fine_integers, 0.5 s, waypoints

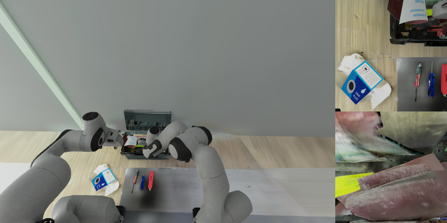R 496 97 87, 8 19 -98, 0 -98 -20, 63. L 322 306 400, -3 0 -100, 0 -100 0, 78. Camera -94 -54 1204, 66 1 -75, 2 -100 1
49576,9704,8682,-29431,122,-1107,6273,32185,30565,39989,-31379,27,536,7756

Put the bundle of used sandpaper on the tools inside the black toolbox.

50458,10069,8305,-29429,201,-1608,7800,32183,30567,39986,-31379,25,538,7756
